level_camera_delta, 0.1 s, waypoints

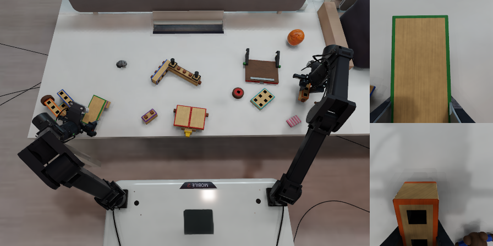R 545 873 499, 0 100 0, 95 0 -33, 31. L -397 877 359, 32 67 67, 90 0 -43, 63. Camera 907, 1 93 36, 100 -1 0

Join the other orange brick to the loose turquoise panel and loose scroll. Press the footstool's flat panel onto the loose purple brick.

R467479494503480498469 L532482501494481499460
